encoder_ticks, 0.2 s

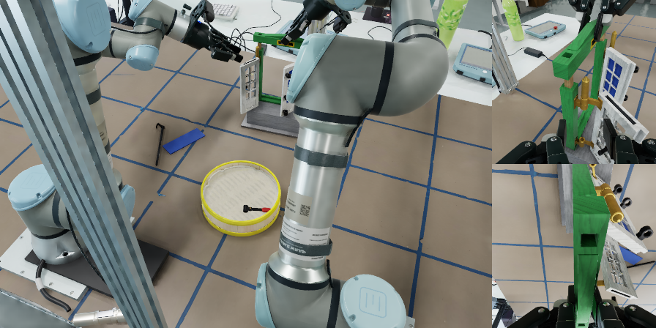R joints 99 -58 61 -96 -56 94, 682 17 303, -6 56 -82, -100 -9 1, 20. L joints -78 -103 -116 -25 37 58, 624 147 256, 42 -73 -53, -86 -50 0, 43. Camera -367 -279 928, 63 26 -73, 37 -93 0
3170,1387,2737,960,1415,3118,20,1157,880,733,1762,2468,2710,43

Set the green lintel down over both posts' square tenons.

3170,1387,2744,953,1415,3117,0,1157,881,733,1762,2467,2710,42
